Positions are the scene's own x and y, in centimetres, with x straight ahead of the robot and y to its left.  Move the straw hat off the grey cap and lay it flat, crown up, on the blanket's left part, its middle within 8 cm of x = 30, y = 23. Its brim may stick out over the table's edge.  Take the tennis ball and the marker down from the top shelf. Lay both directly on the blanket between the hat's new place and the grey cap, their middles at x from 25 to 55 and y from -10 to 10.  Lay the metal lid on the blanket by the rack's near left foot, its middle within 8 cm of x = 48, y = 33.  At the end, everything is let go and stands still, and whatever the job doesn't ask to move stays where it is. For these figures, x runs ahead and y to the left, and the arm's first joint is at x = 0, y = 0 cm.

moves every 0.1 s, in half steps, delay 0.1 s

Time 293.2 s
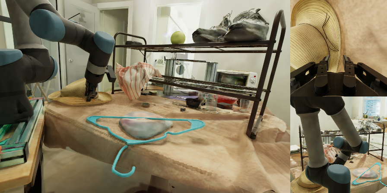C513 R433551425463584539542553426031

R520460482
R514470487
R510478492
R507486495
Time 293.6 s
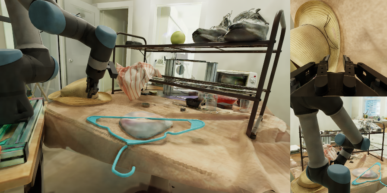C513 R435547423463584539542553426031

R504492498
R504496498
R503496499
R503498499
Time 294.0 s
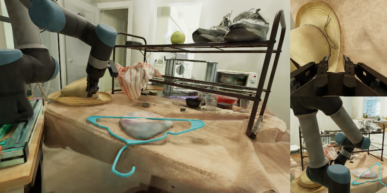C513 R436546423463584539542553426031

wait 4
R518490501499500495500
R567458504492498482500
R634406513487494460500
R703336533483492439500
R678350532486492445500
R707286561486492429500
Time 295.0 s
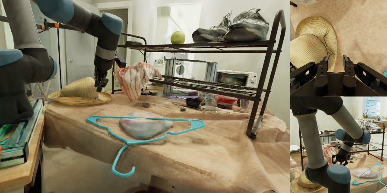C513 R449537423474590534550543425031

R652330554492494447500
R668266585494494431500
R624314570498496448500
R630252599501494436500
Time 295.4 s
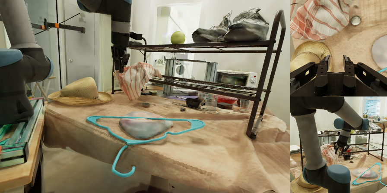C513 R471514430498596529561525425031

R592304580502496450500
R589258598506496443500
R559316577506496457500
R549298582508496454500
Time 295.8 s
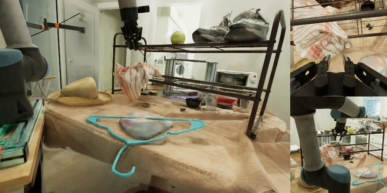C513 R484488440519593530567510426031

R535326571509496461500
R522370554507498472500
R511414537506498482500
R504452521503500490500
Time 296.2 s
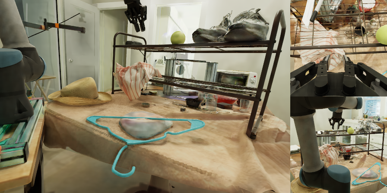C513 R489467448533588533569501427031

R500478512
R500490507
R500496504
hold
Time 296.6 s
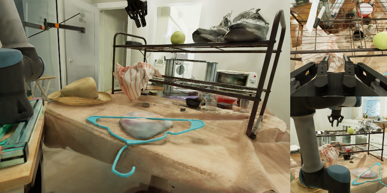C513 R490463450536587534568500427031

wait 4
R504500505
R518496520500504507500
R538494546500508516500
R559494577499514525500
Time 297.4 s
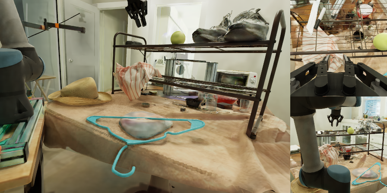C513 R490463451536587534568500427031

R578498608497518533500
R589508638496524539500
R593522661492528542500
R589538677489530542500
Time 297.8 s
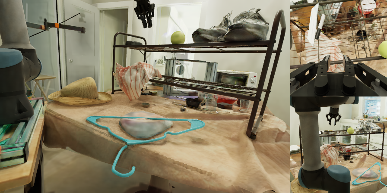C513 R499462462528591531562508422031

R577552682487528541500
R562560675486526536500
R545562654487522530500
R530554619490518522500
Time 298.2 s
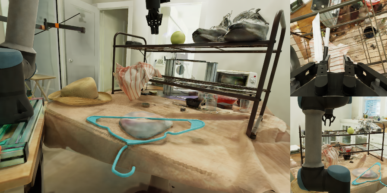C513 R509466483515596525551514415031

R516540579492512514500
R508526546495508509500
R505516524497504505500
R503512511
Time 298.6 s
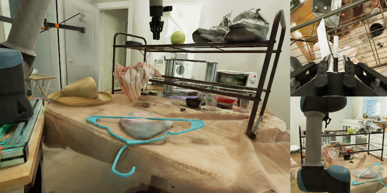C513 R511471495510597521545514412031

R501508505
R501508503
R500506500
R500504500
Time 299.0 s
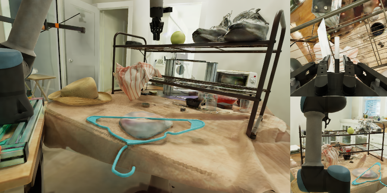C513 R512472496510597520544514411031

hold
hold
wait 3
R502506501500500500493
R502512501500500500493
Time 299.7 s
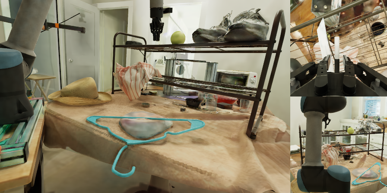C513 R512472496509598520544514411031

R502518504500498500493
R502524504
R501526505
R501526505
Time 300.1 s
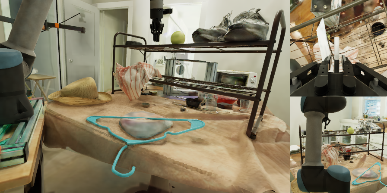C513 R512473496509598520544514411024

R501524505
R500522504
R500520504
R500520504
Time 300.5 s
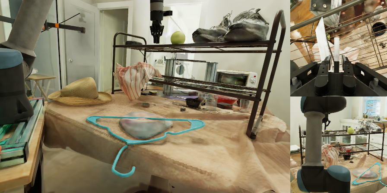C513 R512476497509598520545514412024

R500518504
R501518503
R501516503
R501514503
